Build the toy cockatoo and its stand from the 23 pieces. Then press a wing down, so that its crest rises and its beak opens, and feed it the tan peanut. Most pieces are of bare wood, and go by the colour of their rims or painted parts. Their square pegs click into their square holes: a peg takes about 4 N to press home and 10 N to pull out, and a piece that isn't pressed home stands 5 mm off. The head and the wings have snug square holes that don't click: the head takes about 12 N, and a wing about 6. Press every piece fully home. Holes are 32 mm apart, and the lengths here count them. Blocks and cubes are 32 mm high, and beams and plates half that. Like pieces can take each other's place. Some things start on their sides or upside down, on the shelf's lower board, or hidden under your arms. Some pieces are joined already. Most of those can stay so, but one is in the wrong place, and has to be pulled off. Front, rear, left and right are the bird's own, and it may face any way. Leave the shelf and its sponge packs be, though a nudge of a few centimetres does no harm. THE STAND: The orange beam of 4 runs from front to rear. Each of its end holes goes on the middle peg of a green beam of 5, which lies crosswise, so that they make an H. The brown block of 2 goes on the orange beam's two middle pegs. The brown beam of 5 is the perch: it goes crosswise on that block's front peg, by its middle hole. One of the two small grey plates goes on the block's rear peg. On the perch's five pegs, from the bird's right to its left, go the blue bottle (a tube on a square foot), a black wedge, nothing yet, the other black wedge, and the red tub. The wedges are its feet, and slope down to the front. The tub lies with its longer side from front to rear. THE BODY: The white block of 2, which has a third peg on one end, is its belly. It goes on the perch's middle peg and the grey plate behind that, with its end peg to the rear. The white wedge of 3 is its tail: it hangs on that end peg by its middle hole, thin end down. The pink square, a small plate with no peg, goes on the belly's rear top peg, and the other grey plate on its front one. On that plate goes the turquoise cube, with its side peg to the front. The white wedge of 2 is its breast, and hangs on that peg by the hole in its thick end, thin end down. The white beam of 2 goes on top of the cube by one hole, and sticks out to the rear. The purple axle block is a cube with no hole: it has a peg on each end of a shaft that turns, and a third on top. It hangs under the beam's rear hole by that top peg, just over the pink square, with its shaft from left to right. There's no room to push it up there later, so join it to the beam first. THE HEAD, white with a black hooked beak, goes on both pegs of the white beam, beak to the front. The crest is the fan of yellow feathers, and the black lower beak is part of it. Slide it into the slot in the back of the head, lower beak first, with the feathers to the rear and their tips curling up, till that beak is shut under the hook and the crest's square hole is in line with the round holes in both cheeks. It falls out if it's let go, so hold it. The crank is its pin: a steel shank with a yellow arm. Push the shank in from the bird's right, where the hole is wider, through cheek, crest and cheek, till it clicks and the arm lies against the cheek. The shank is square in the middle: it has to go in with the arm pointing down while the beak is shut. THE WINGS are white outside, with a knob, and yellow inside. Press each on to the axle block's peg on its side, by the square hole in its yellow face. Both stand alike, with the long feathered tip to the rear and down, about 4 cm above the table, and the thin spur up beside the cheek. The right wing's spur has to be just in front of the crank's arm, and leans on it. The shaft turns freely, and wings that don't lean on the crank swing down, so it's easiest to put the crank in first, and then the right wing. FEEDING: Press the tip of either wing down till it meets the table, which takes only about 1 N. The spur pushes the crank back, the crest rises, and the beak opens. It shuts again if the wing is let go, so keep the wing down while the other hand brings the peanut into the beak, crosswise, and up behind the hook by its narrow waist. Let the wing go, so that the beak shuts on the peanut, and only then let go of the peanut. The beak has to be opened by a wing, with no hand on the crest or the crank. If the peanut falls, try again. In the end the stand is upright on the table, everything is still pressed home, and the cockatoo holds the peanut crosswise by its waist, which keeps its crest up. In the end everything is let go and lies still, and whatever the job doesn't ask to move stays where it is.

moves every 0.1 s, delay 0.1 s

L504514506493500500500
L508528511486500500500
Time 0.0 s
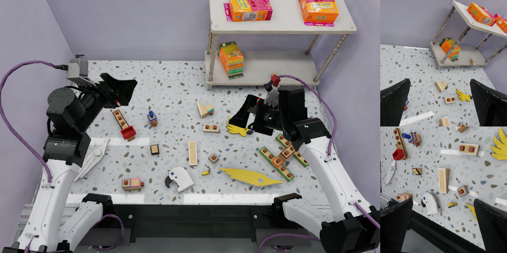C560 R540683362447563557582556514087 L453646372540501592582455465087

L509531513485500500500
L512535512482499500500
L512536510481498500500
L510525506485498499500
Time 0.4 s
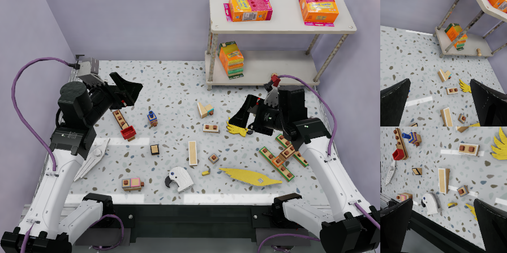C560 R540683362447563557582556514087 L456657376540517590583451473087

L510525505485498500500
L510526506484497501500
L510520505487498501500
L511524503485498502500
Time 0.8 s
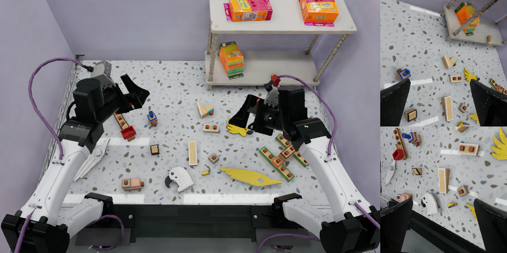C560 R540683362447563557582556514087 L459669378539535586584449483087

L510527501484497503500
L509520500487498502500
L510524498485497503500
L509528496484497504500
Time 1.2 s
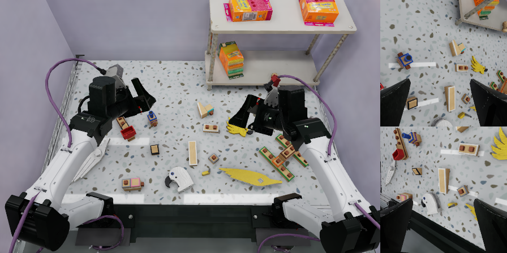C560 R540683362447563557582556514087 L462680378536550578586450492087

L509521497487497504500
L509525494485497506500
L507527492484497507500
L506519493488497506500
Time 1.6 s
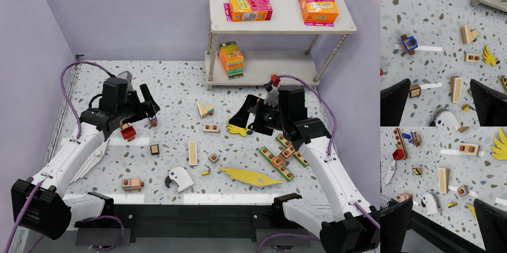C560 R540683362447563557582556514087 L465691376532565569589455501087

L505525490486497507500
L504528487485497509500
L504521490488497507500
L503525486486497510500
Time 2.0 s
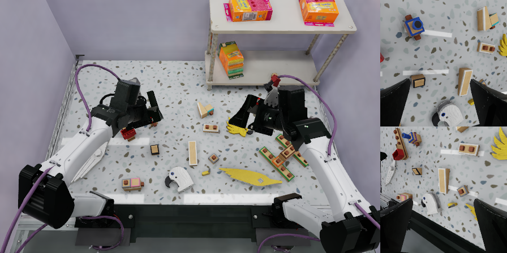C560 R540683362447563557582556514087 L467700372526577558593463507087

L502525483485497511500
L502518487488497509500
L500522483487498511500
L497524480486497514500
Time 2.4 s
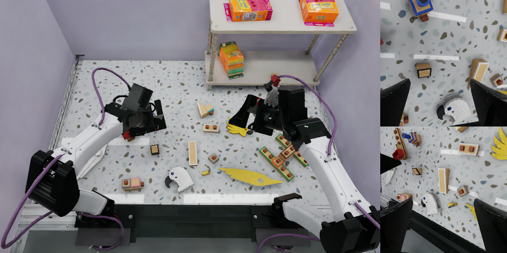C560 R540683362447563557582556514087 L468710367518587546596474512087

L497517485490498511500
L497518484489498512500
L494517485490498512500
L495511488493498510500
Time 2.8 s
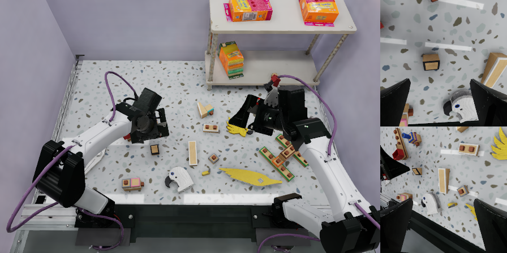C560 R540683362447563557582556514087 L467717362508593535598486514087

L496513489493498509500
L495511491495498508500
L495511493495498508500
L495513493496499507500
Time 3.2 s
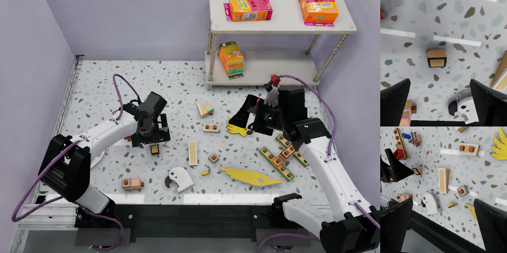C560 R540683362447563557582556514087 L467722359502596529599494515087

L495513494496499506500
L496512496497499505500
L496512496498499504500
L496513496498499504500
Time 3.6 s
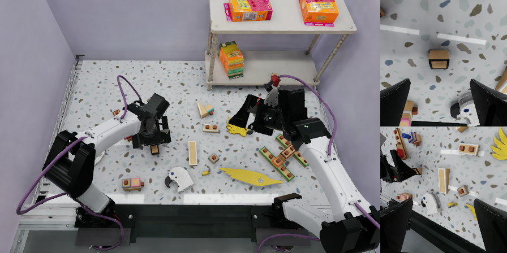C560 R540683362447563557582556514087 L466725359499596527599497515087

L496513497499499503500
L497511498499499503500
L498510499499499503500
L498509499499499503500
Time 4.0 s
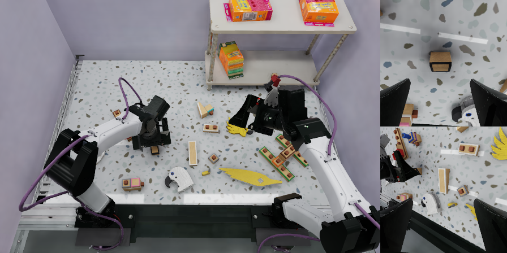C560 R540683362447563557582556514087 L466727358498597526599498515087

L497507499499499503500
L497505498499499503500
L496504497499499503500
L496504497499499503500
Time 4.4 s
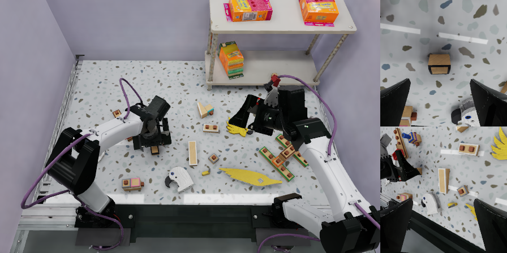C560 R540683362447563557582556514087 L466728359498597526599498515087

L496504497499499503500
L496504497499499503500
L496504497499499503500
L496504497499499503500
L497504497
L498503497
L499502497
L499501498
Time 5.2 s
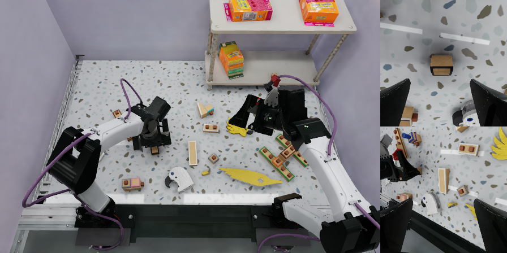C560 R540683362447563557582556514087 L466729359496597526599500515087

L499501497
L499500498
L499500498
hold
L500500498
L500500498
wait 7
L500506502500500500472
L502510504501501499472
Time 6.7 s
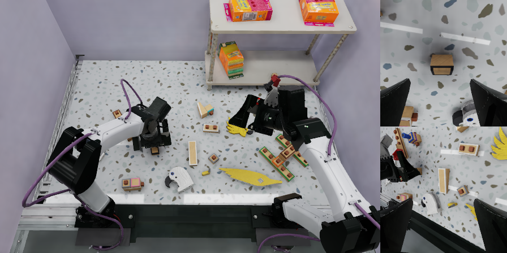C560 R540683362447563557582556514087 L466729358495597525599501516083

L502512505501501499480
L503512507
L504509509503501498500
L504509509503501498500
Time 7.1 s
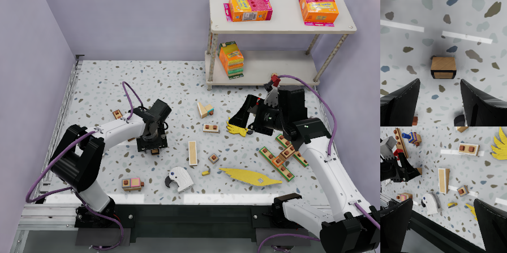C560 R540683362447563557582556514087 L465733358494597524599502516059

L503508508503501498500
L502508508502501498500
L502508508502501498500
L502507508502501498500
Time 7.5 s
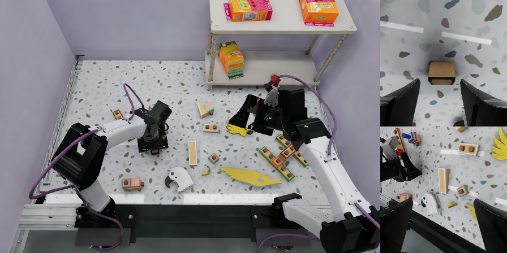C560 R540683362447563557582556514087 L466735358495597525599501516059

L502505507502501498500
L502503507502501498500
L502501506502501498500
L501501506
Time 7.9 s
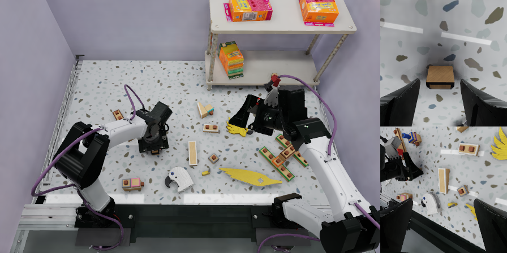C560 R540683362447563557582556514087 L466737359495597525599501516059

L501501505
L501501505
L501500505
L501500505
L500500505
L501500505
L501501505
L501501505
L501500505
L501500505
L501500505
L501500505
L501500505
L501500504
L501500503
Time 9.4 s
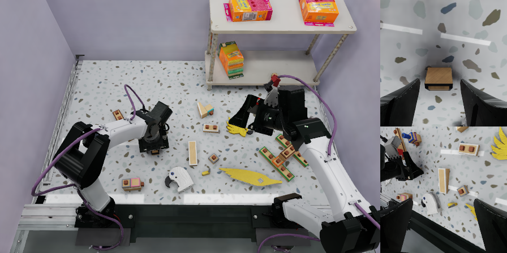C560 R540683362447563557582556514087 L467737359496596526599500515059

hold
hold
hold
L499501500500500500460
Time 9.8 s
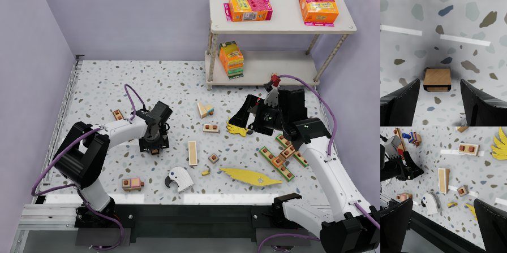C560 R540683362447563557582556514087 L467737360496596527599500515059

L500501500500500500460
L500501500500500500460
L500500500500500499470
L500500500500500499470
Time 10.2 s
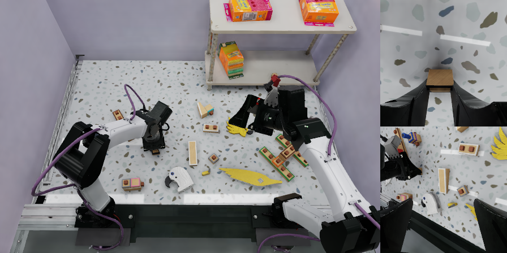C560 R540683362447563557582556514087 L467737360496596527599500515031

L500500500500500500470
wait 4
L500489500
L500478500
L497459504499504501490
L494440509498508501490
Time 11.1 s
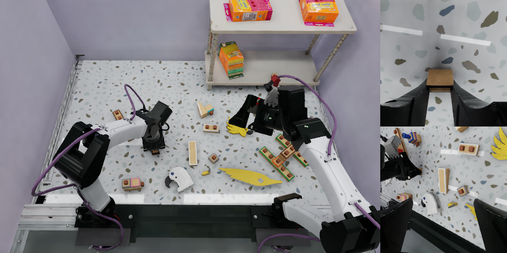C560 R540683362447563557582556514087 L466736359495597525599501514031

L490437519499515501490
L484445521497521501490
L478461517494526502490
L476472515492529503490
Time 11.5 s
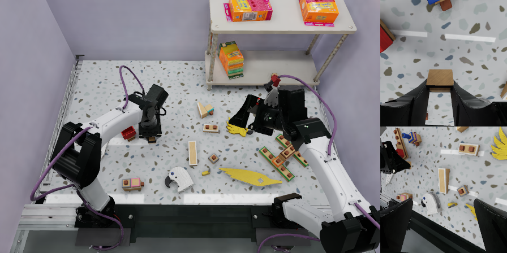C560 R540683362447563557582556514087 L463722367497597526600502504031

L476481517492531503490
L477486518492532502490
L476487520493532501490
L476486522494533499490
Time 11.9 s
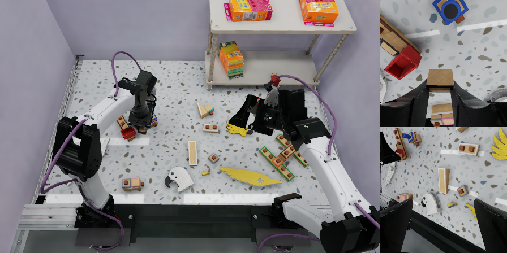C560 R540683362447563557582556514087 L455718373499598520598505479031

L475486524496533498490
L475488524496533498490
L474490524497533497490
L474491524498533496490
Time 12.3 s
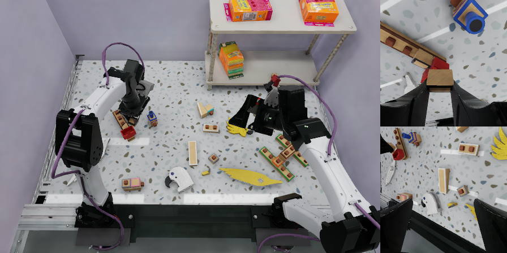C560 R540683362447563557582556514087 L445716382503599515589504454031

L473494524499534496490
L473495524500533495490
L476499522501531495490
L480502520501529495490
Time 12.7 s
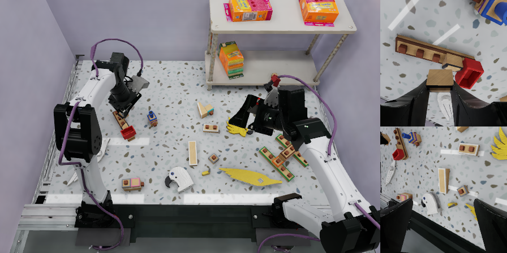C560 R540683362447563557582556514087 L434716389508599512573503432031

L487507514501524495490
L494509512502519495490
L499509510502514495490
L502509507502510495490
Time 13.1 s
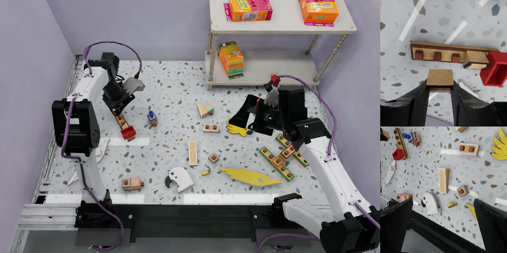C560 R540683362447563557582556514087 L427720393512599510558501419031

L504510505501506495490
L505511502501504495490
L506510501500502496490
L506510501500502496490
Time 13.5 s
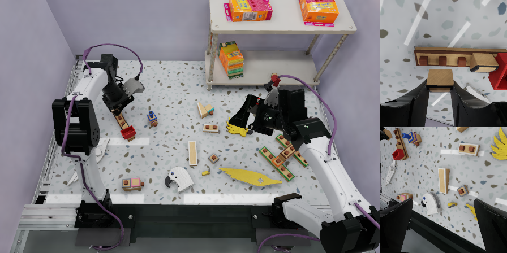C560 R540683362447563557582556514087 L426723395513599510553502415031

L506509501500501496490
L506507500500501496490
L506506499500501496490
L506505500500501496490
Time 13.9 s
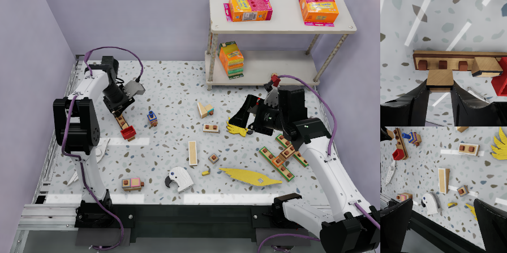C560 R540683362447563557582556514087 L426726395513599510553502415031

L506503500500501496490
L506502499499500496490
L506501499499500496490
L506501498499500496490
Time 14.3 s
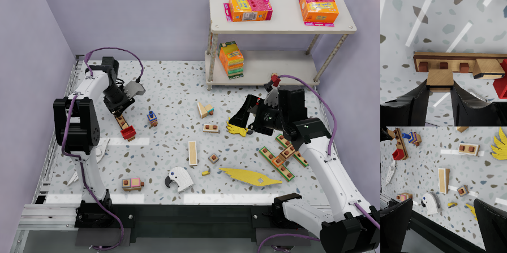C560 R540683362447563557582556514087 L426727395513599511552503415031

L506500498499500496490
L506500498499500496490
L506500498499500496490
L506500498499500496490
L506500498499500496490
L506500498499500496490
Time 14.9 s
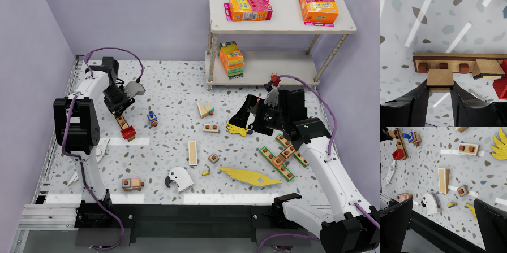C560 R540683362447563557582556514087 L426727395514598511552502415031

L504500498
L502500498
hold
hold
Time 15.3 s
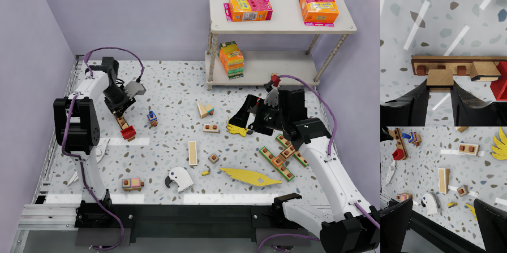C560 R540683362447563557582556514087 L427727395517598511552501415031

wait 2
L499502498
L498505498
L498507499
L499508498
L500508500
L500507502
